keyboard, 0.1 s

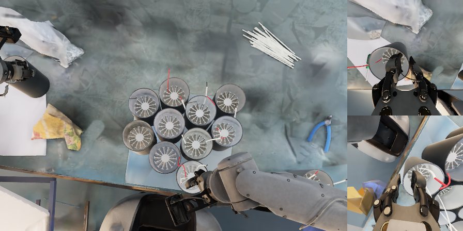R 63 792 -46, -31 94 -14, -39 0 92, 28. L -448 796 308, 5 94 35, 99 0 -13, 16. Camera 928, 0 98 21, 100 0 0

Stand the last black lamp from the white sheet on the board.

R> r8 z2 L> x16
